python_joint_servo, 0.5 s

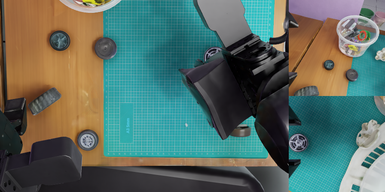R joints -26 -14 36 -78 -30 83 -3, 441 -132 49, 15 9 -98, 50 -86 0, 58. L joints -16 47 -64 -128 -16 76 -14, 406 193 142, 64 -2 -77, -75 -24 -61, 77. Camera 453 6 712, -12 -2 -99, 1 -100 2
right.servo_j([-0.457, -0.248, 0.625, -1.365, -0.520, 1.441, -0.044])
right.gripper.move(0.058)
left.servo_j([-0.282, 0.827, -1.110, -2.232, -0.287, 1.325, -0.247])
left.gripper.move(0.077)

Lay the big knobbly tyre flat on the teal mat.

right.servo_j([-0.481, -0.274, 0.661, -1.347, -0.633, 1.419, -0.121])
left.servo_j([-0.637, 0.795, -1.667, -2.173, -0.574, 1.432, -0.503])
left.gripper.move(0.076)
